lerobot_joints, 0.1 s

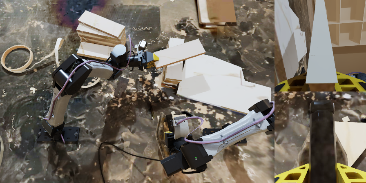R joints 116 90 71 -76 38 110, -19 -130 148, 59 20 -78, 18 -98 -11, 26. L joints -44 129 72 58 44 -88, 330 -71 152, 5 -100 1, -4 1 100, 16. Camera -179 6 962, 39 1 -92, 1 -100 -1
{"right_j1.pos": 116.1, "right_j2.pos": 90.3, "right_j3.pos": 70.5, "right_j4.pos": -76.0, "right_j5.pos": 38.2, "right_j6.pos": 109.8, "right_grip.pos": 28, "left_j1.pos": -43.5, "left_j2.pos": 128.9, "left_j3.pos": 72.4, "left_j4.pos": 57.6, "left_j5.pos": 43.7, "left_j6.pos": -88.4, "left_grip.pos": 17}

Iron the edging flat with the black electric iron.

{"right_j1.pos": 116.2, "right_j2.pos": 91.2, "right_j3.pos": 67.8, "right_j4.pos": -80.1, "right_j5.pos": 37.9, "right_j6.pos": 110.0, "right_grip.pos": 0, "left_j1.pos": -43.0, "left_j2.pos": 132.9, "left_j3.pos": 76.6, "left_j4.pos": 57.1, "left_j5.pos": 41.5, "left_j6.pos": -90.7, "left_grip.pos": 0}
